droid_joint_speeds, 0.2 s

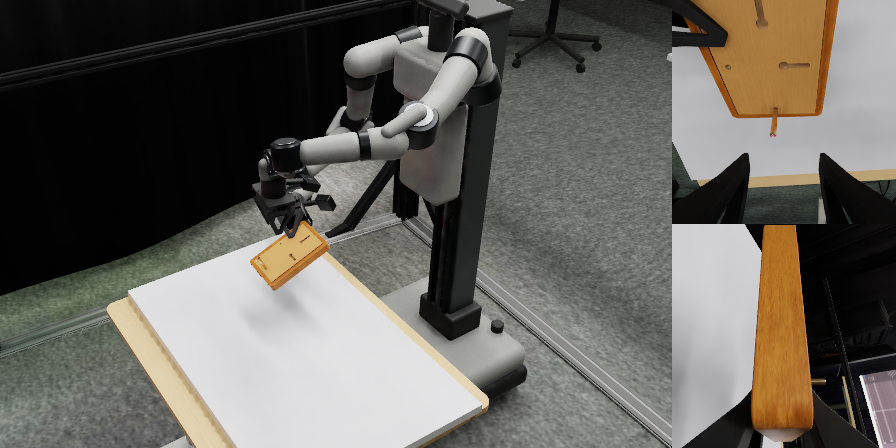R joints 15 33 -17 -117 -51 -30 -17, 425 4 165, 54 82 -18, 40 -7 92, 20. L joints -66 18 -51 -59 -36 -70 -75, 505 57 264, 1 -3 -100, 13 99 -3, 45. Camera 1241 1370 1292, -47 -68 -56, -82 57 0

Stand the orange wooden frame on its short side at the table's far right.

[-0.15, 0.07, 0.03, 0.02, 0.82, 0.30, -0.67, 1.00, -0.10, 0.16, -0.08, -0.10, 0.17, -0.04, -0.01, 0.50]
